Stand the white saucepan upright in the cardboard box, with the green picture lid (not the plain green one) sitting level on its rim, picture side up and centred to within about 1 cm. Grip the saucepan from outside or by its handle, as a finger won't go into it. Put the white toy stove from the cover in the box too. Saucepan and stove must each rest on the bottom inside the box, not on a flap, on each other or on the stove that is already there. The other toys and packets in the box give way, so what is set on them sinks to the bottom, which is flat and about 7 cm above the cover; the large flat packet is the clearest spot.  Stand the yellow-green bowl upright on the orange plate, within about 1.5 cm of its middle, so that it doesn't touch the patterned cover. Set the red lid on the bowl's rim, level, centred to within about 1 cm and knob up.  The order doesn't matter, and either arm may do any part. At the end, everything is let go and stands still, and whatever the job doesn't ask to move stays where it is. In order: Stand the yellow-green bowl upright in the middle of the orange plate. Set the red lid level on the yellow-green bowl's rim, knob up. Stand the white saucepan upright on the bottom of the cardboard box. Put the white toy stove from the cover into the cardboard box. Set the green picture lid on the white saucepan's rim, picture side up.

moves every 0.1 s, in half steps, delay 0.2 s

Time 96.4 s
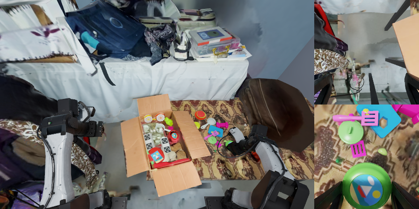C550 R611700338488590542590492543064 L422650337500589545600500500098

R404402497487506502490
R402406501488508501490
R410432503487510499490
R423456504487512499490
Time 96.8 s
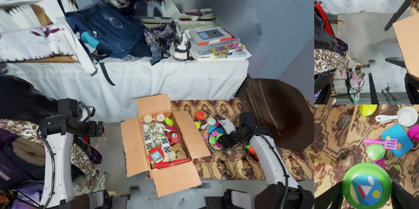C550 R593683341483591537586495551064 L422650337500589545600500500098

R431472505489514498490
R457480505493514497490
R453480512498512497490
R445482518499512496490
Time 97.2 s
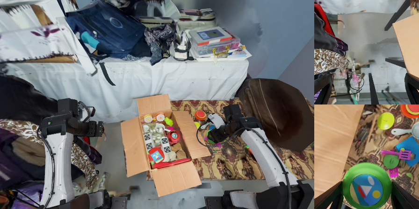C550 R575674342481593532585499552064 L422650337500589545600500500098

R426480526501508497490
R445482522503508498490
R448484523503510498490
R444484524505510497490
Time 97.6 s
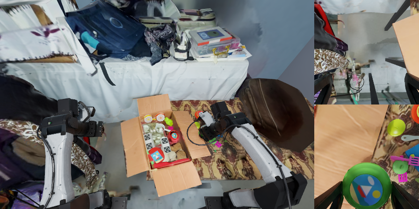C550 R564673344482594529585500553064 L422650337500589545600500500098

R425482531505508497490
R443486526505508497490
R446486527504510499490
R443484526506510498490
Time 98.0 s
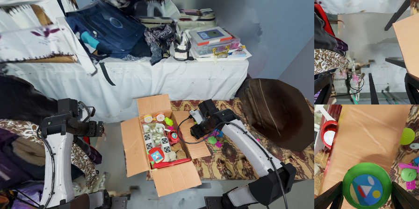C550 R552672346482594528585500553064 L422650337500589545600500500098

R424482530506508498490
R439486524506506498490
R442488525503508498490
R440486526503508498490
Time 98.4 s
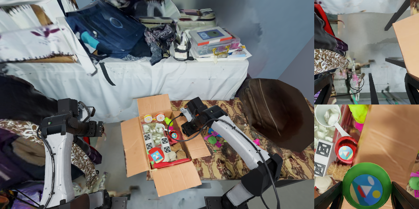C550 R543672349482594529585501552064 L422650337500589545600500500098

R424482530506506498490
R441488520505506497490
R445498518503506498490
R442504522503508498490
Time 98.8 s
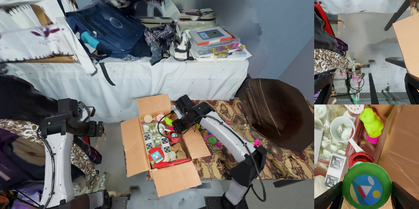C550 R529671353481594528585501553064 L422650337500589545600500500098

R431508530505508497490
R442508525505506497490
R458516521505510497490
R476518518505514497490
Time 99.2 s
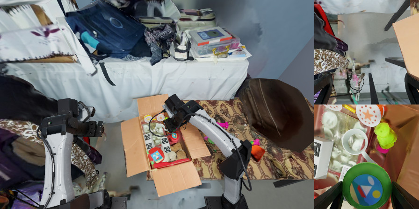C550 R519673356481594528585502552064 L422650337500589545600500500098

R478516522506516498490
R474516522509514499490
R475510524510512501490
R477506523511510502490
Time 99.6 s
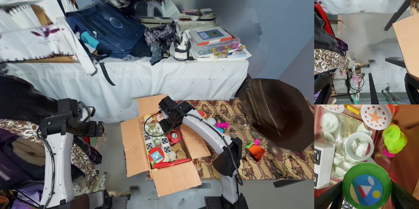C550 R515677357484595526587501549064 L422650337500589545600500500098

R480504523511510502490
R481504522510510501490
R480508521509508499490
R482510520509508499490
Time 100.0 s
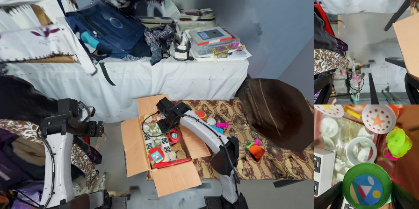C550 R512680358484595528589502546064 L422650337500589545600500500098

R483502518510506501490
R488494518512506499490
R491492516510504501490
R492492513509504499490
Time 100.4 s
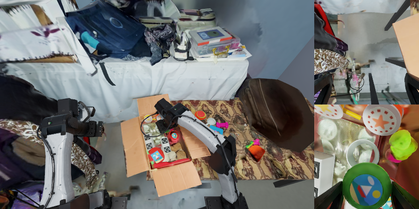C550 R511683359485595528590502544064 L422650337500589545600500500098

R492494513509504499490
R492494513509504499490
R492494513509504499490
R492494513509502499490
R493494512509502499490
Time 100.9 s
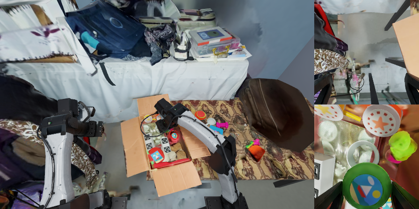C550 R511683359485595528590502543064 L422650337500589545600500500098

R493494512509502499490
R493494512509502499490
R493494512508502497490
R493494512508502497490
R495494511508502497504
R495494511508502497490
R495494511508502497493
R495494511508502497493
R495494511508502497493
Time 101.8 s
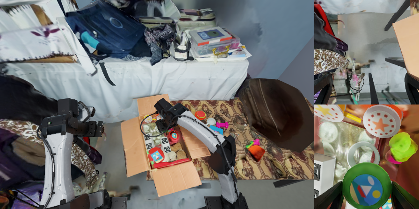C550 R510683359484595529590502543064 L422650337500589545600500500098

R495494511508502497490
R496494508506502498490
R497494507
R499496506
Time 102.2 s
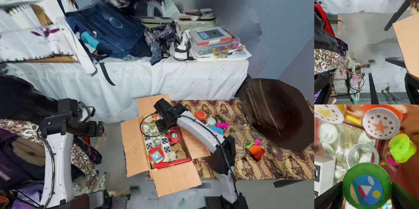C550 R510682360485594530590500543064 L422650337500589545600500500098

R498498504
hold
hold
hold
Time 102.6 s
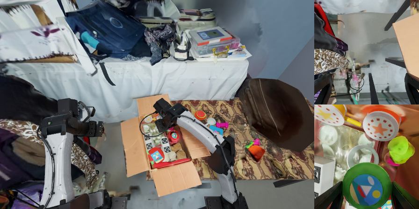C550 R510682360486594531590500543064 L422650337500589545600500500098

hold
R492512510
R488526518
R483536521
R484536523
R485528520
R491512516
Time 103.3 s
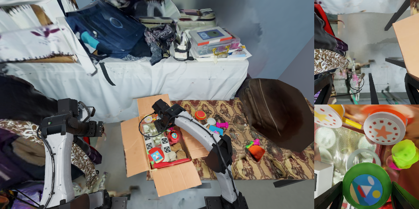C550 R509685362486594531591499542064 L422650337500589545600500500098

R493508514
R493506514
R493512514
R493516514
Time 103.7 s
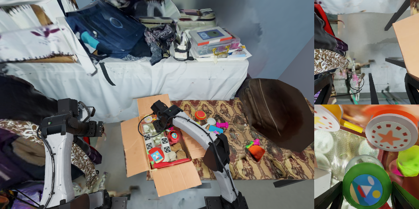C550 R507689364487594531591499542064 L422650337500589545600500500098

R495516513
R495510513
R497504509
R498500508
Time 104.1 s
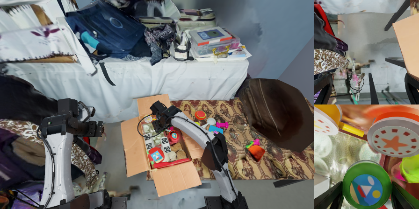C550 R506692365486594531591499542064 L422650337500589545600500500098

R500498507
R502498506
R502498506
R501500504
R501500504
R502500506
R501500504
R502500503
R502500503
R503500505
R502500503
R502500503
R502500503501500502504
R502500503501500502490
R502500503501500502493
